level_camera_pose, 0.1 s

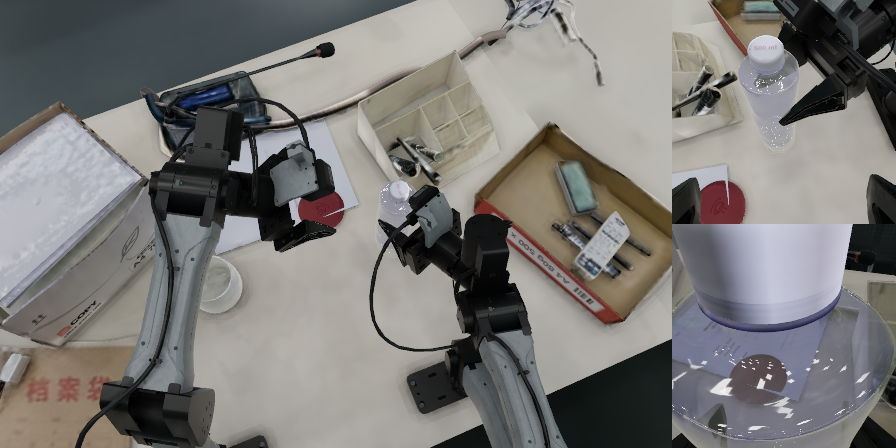R 101 896 318, -63 37 68, 74 2 67, 58. L -22 781 293, 78 61 13, 19 -4 -98, 81. Camera 1082, 0 95 32, 100 0 0
R525724329437537568574502567058 L495695323578561513519496402081

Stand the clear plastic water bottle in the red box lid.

R531718332440532573577498564048 L484695318571566525541489409082
